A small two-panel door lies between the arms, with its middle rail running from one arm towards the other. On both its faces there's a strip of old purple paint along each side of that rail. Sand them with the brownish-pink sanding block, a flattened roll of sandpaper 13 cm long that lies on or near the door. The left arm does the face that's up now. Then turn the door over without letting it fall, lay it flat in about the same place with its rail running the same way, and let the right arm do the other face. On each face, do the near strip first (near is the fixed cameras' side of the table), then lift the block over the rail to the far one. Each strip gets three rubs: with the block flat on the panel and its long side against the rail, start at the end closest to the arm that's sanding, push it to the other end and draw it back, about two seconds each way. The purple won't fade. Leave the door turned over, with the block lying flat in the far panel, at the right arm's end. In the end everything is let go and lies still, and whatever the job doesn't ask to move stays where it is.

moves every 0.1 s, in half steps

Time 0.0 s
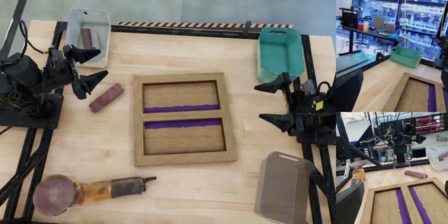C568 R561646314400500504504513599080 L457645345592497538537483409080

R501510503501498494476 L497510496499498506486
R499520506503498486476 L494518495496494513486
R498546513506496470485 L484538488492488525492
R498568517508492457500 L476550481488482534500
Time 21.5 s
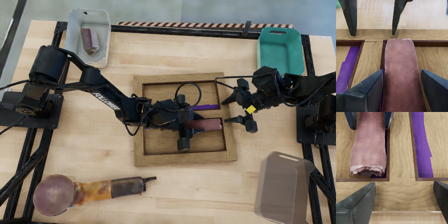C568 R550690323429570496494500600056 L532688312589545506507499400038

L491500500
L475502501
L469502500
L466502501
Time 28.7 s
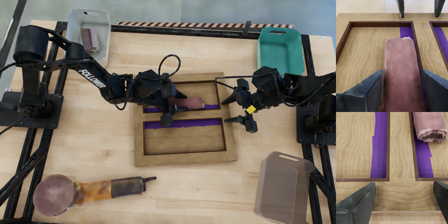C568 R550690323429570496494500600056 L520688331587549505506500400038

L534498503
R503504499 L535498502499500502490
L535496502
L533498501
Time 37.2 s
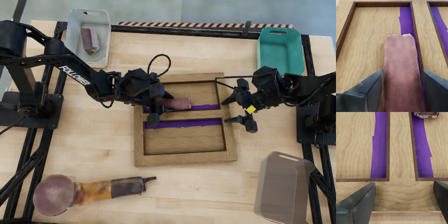C568 R550690323429570496494500600056 L506688331582557505506500400038

L468498497501500503490
R503504499 L474498498
L479498497
L489500499
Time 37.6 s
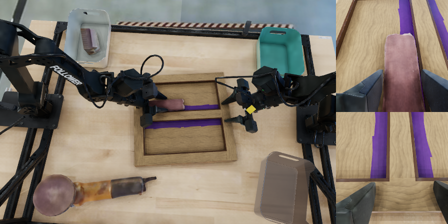C568 R550690323429570496494500600056 L501688330581558505506500400038

hold
R502504501
hold
L508498502499500502490
L517496502
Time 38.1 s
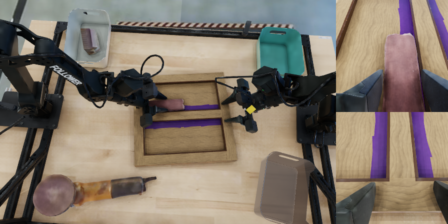C568 R550690323429570496494500600056 L502688330581559505506500400038

L526496502
L533498501
L537498502
L535498502499500502490
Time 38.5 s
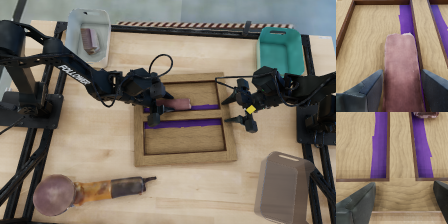C568 R550690323429570496494500600056 L508688331580559505506500400038

L533496501
L535496502
L535498502
L535496502500500500490
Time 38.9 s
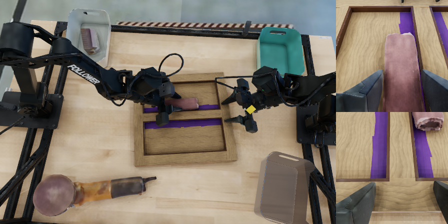C568 R550690323429570496494500600056 L514688331580560505506500400038

L535498502
L535498502
L535498502502500501490
L535498502
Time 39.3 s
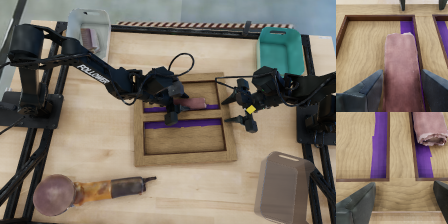C568 R550690323429570496494500600056 L521688331579561505506500400038

L535496502
L533496501499500502490
L535496502
L535498502
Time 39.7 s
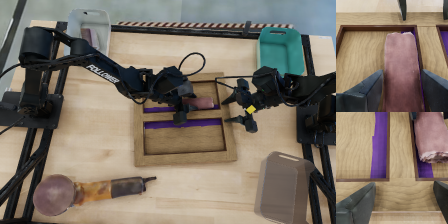C568 R550690323429570496494500600056 L528688332578562505506500400038

L529496501
L522496500
L506498501
L491498500
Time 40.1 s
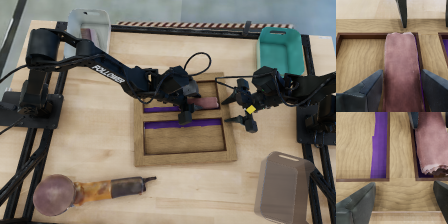C568 R550690323429570496494500600056 L530688332578562505507500400038

L476502499
L470500498499500502490
L468502497
L468502497
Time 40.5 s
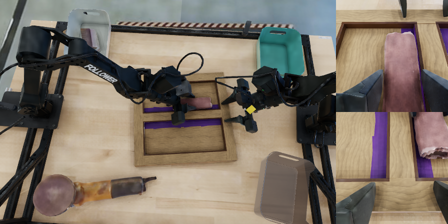C568 R550690323429570496494500600056 L525688332578562505507500400038

L468500497
L468500497
L465502498
L467498499
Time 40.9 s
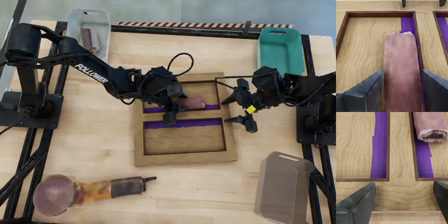C568 R550690323429570496494500600056 L518688331578562505507500400038

L466502497
L470498498
L467500499501500503490
L465502498
